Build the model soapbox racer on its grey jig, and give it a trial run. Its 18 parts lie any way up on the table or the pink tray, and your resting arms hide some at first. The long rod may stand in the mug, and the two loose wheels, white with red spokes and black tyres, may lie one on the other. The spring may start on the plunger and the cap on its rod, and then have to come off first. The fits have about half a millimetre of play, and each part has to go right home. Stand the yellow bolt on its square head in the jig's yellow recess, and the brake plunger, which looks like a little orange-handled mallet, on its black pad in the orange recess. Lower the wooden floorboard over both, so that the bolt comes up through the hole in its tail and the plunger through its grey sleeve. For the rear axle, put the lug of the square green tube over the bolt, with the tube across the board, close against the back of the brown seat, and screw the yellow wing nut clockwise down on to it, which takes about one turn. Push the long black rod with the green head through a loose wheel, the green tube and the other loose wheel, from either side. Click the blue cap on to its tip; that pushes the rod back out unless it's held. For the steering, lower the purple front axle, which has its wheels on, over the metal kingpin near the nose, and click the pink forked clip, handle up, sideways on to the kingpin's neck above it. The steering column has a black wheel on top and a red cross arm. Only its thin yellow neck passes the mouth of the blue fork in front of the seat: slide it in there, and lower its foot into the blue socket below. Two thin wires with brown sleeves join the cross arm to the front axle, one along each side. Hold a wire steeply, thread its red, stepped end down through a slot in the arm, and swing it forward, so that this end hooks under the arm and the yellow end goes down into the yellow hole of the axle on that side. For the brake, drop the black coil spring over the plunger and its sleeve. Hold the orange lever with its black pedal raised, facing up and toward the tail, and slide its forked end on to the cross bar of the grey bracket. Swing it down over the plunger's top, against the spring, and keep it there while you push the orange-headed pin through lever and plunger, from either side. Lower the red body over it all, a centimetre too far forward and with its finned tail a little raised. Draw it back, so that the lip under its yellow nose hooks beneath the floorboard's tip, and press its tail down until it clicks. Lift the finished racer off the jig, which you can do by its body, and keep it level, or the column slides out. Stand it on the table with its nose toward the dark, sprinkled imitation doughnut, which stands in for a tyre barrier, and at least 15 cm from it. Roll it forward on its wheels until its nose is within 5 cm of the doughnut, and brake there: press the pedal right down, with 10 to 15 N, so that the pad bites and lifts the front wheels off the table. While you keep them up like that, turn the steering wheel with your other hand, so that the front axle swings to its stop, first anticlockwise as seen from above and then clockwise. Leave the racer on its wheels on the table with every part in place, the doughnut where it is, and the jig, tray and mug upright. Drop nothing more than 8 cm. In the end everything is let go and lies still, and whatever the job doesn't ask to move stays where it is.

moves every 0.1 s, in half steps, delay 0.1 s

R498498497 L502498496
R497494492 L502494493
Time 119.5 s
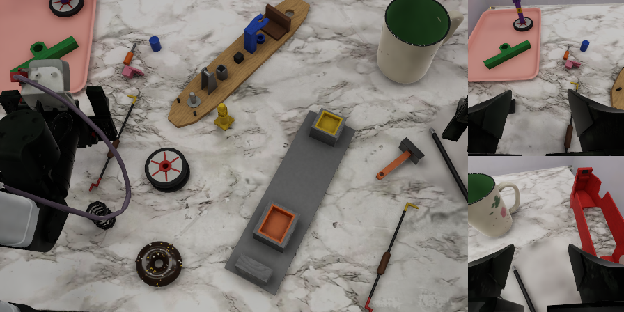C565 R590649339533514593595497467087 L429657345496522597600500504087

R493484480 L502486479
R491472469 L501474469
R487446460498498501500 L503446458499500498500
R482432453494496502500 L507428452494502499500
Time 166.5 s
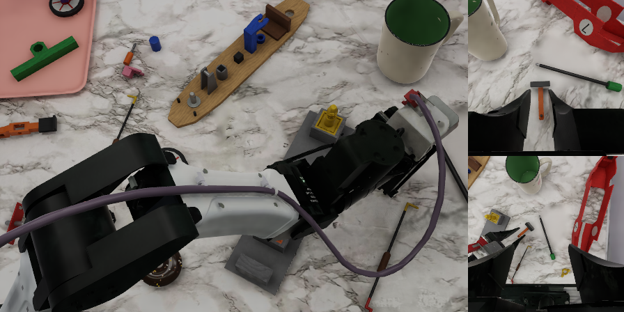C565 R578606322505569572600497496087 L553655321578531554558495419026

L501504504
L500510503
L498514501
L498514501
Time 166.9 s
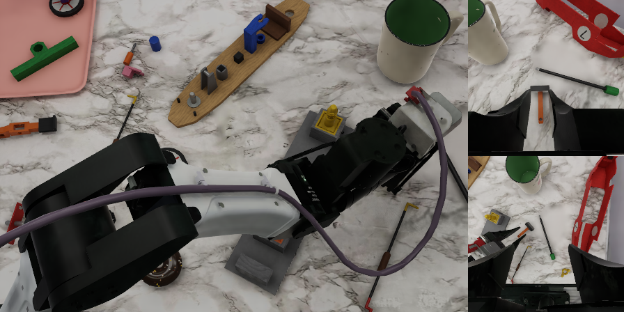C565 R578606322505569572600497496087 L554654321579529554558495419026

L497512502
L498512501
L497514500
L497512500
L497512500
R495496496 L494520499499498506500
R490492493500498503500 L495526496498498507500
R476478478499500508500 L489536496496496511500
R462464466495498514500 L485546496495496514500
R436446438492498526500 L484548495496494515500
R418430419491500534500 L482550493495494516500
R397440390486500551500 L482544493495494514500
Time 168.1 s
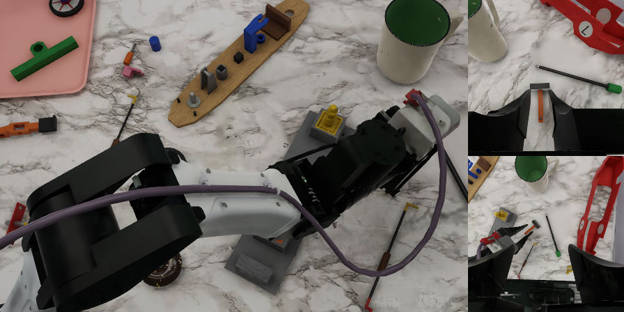C565 R572601319500569572600503497087 L554656321578531554558495419026

R384454370477500562500 L485536494497496512500
R375482358470502573500 L488530494497496510500
R371500356466502578500 L488528494497496510500
R380534370467504575500 L488528494497496510500
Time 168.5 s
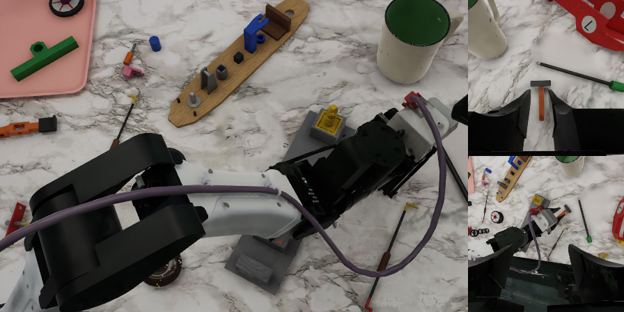C565 R555593303478568570595531500087 L553658321577532554559496419026

R394570382463506568500 L488528494497496510500
R415608414468510554500 L490526493497498510500
R425622444478512544500 L491522494498498507500
R440632467485516534500 L492514496
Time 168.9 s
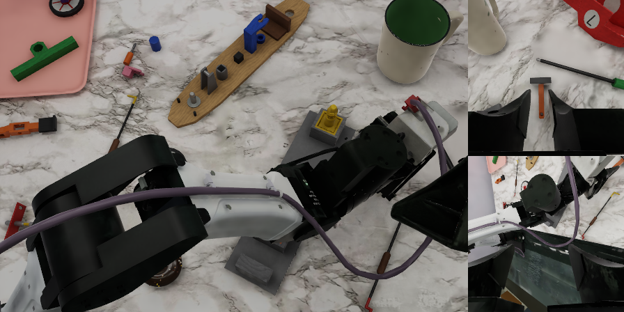C565 R538604282453567558581558498087 L552660321576535555559497420026

R447630483492518529500 L494508499
R456608495496520525500 L494506499
R460590500501520524500 L496506498
R474546512503520518500 L496506498
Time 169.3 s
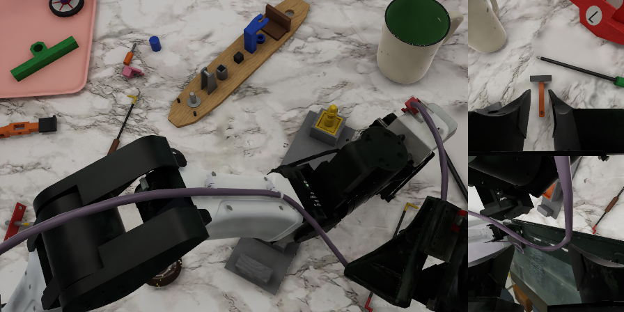C565 R531628274446566553574566493087 L552660320575536555560498420026

R483514518504516512500 L498502497
R503460533505516504500 L499500498
R516430538508512497500
R531388544506508488500 L503496500
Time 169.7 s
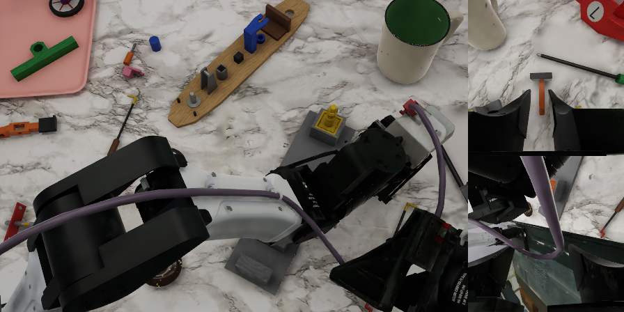C565 R528631275445562556570571489087 L551661320575537555560498420026

R541360541507502482500 L503494500
R551356537505494474500 L503496500
R556368528502488466500 L503496500
R570400533499484453500 L503496500
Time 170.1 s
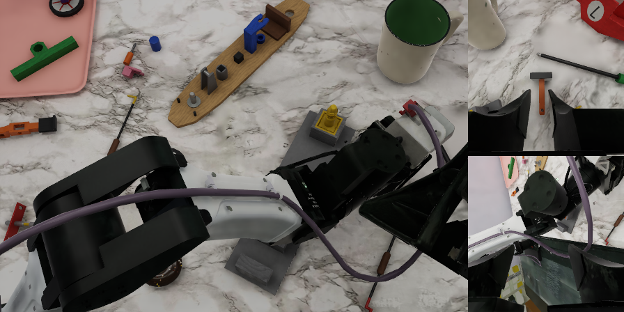C565 R534606286453559566570571487087 L551661320575537555560498420026

R582426538499482443500 L503496500
R602468556501482429500 L503496500
R616496568503482418500 L503496500
R622522576505482414500 L503496500
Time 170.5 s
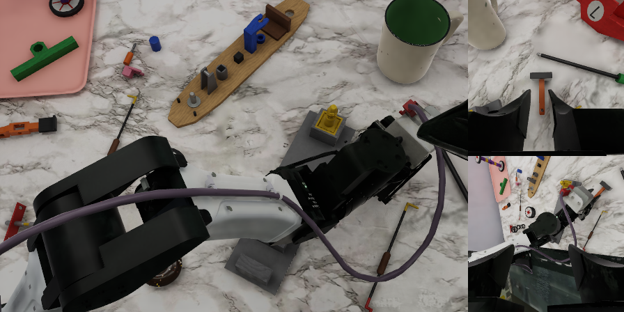C565 R547591298469565569584553487087 L551661320575537555560498420026

R626534583508482414500 L503496500
R618548584509484423500 L503496500
R615548586513488430500 L503496500
R592550578512490446500 L503496500
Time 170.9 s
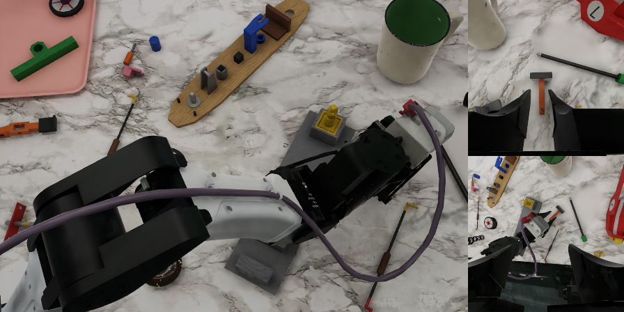C565 R564597311491572569597521491087 L551662320575537555560498420026

R576554571507492457500 L503496500
R553540553506492468500 L503496500
R537524539506494475500 L503496500
R523510528505496484500 L501496502
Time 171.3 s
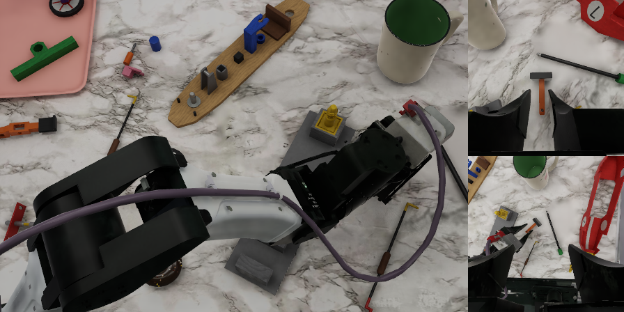C565 R575605319502570571600503495087 L551662320575537555560498420026

R516506518503498488500 L501496502
R513510510498498491500 L501496502
R512512506497500492500 L501496502
R511514504495500494500
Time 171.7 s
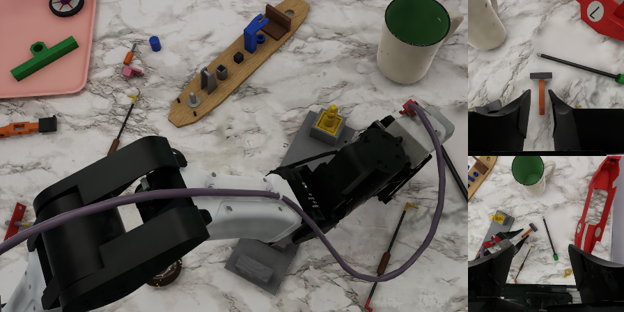C565 R576604321503568574600500496087 L551661320575536555560498420026

R510514503496500495500
R510514503495500496500
R506510501
R503502500
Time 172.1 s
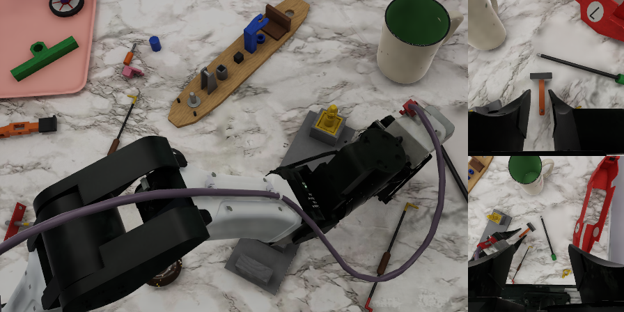C565 R577606322504569573600498496087 L551661320575536555560498420026

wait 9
L502504503
L505508506
L510520513503498500500
L513530518
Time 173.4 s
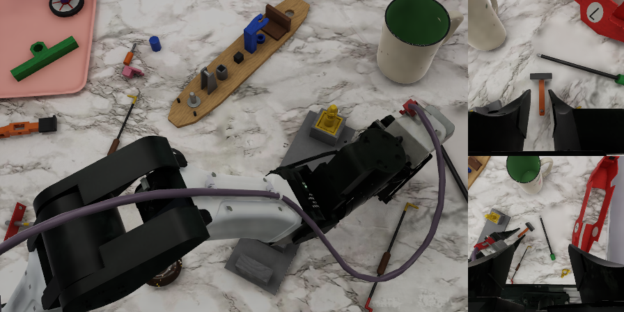C565 R577606322504569572600497497087 L552661320575536555560498420026

L512534516
L508534514
R498496501 L508524511
R498496501 L510518513
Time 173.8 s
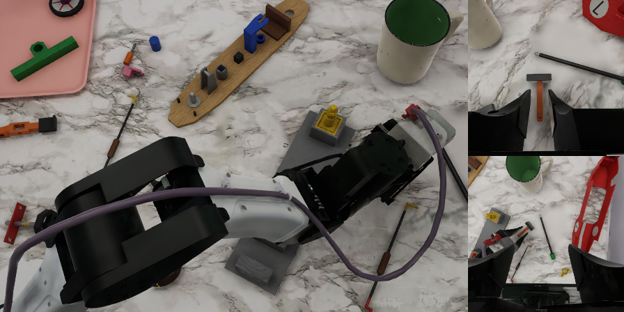C565 R577606322504570572600497497087 L553666321575536555560498420026

R498496501 L508516511
L507518512
L505520514
L504518512
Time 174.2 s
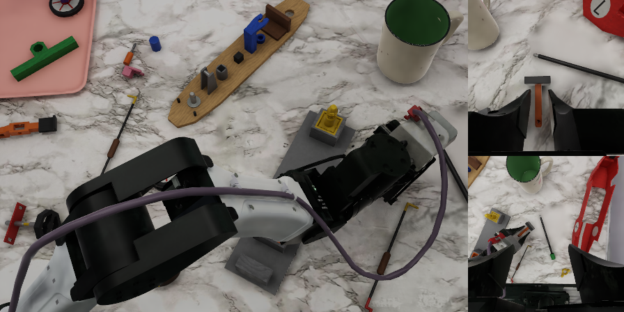C565 R577606322504569572600497497087 L555667322575536555560498420026

L501516512
L500512510
L500508510
L500506510
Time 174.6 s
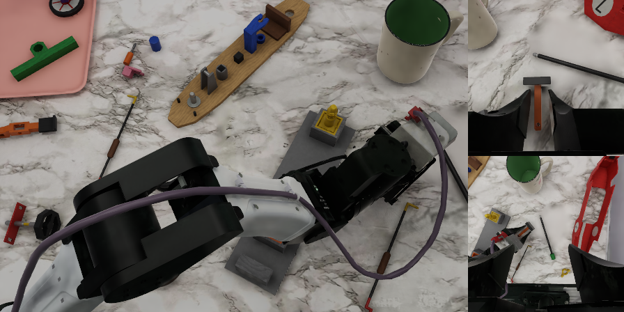C565 R577606322504569572600497497087 L556669322575536556560498420026

L499508508
L497508510
L496510508
L496506505
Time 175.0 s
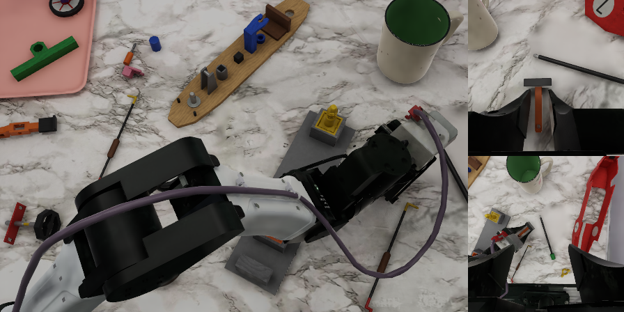C565 R577606322504569572600497497087 L556669323575535556560498420026

hold
hold
hold
hold
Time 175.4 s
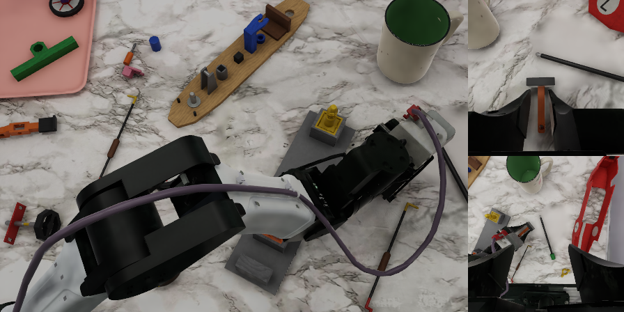C565 R577606322504569572600497497087 L555670324575536556561499420026

hold
L502498499502500499474
L502500499502500499474
L502498499502500499484
L502500499500500500491
